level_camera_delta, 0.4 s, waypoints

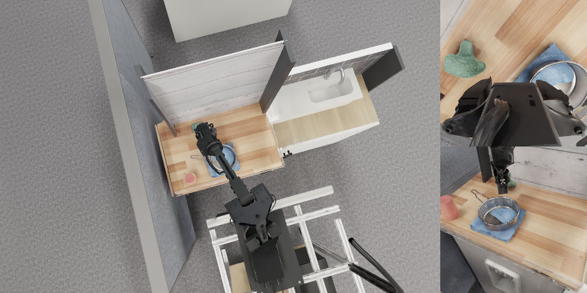R -35 927 165, 6 100 -2, 83 -6 -55, 55. Camera 988, 0 99 16, 100 0 0

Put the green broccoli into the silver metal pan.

R473495534511449502501
